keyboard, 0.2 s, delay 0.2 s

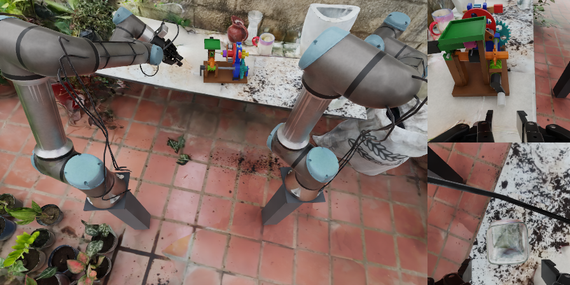R 635 801 764, 0 100 0, -19 0 98, 87. L -145 809 909, 68 73 1, 0 1 -100, 34. Camera 944, 2 87 50, 100 -2 0

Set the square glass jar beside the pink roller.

-
